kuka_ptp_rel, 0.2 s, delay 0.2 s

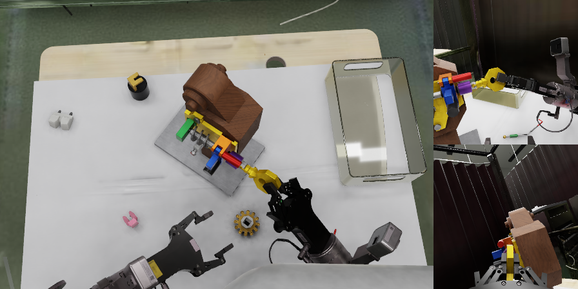R joints -23 10 -20 -77 50 -47 59, 288 -33 231, 64 60 48, 76 -55 -33, 9. L joints 31 55 34 -110 -14 -25 -9, 223 65 172, 51 -83 -21, -86 -51 -7, 56. Camera 112 64 964, 32 -1 -95, -3 -100 0

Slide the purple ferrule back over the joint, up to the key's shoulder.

R: GRIP(0.0)
L: PTP_REL {A1 -1.02, A2 5.86, A3 -2.62, A4 -8.10, A5 0.79, A6 6.70, A7 -0.72}
L: GRIP(26.6)
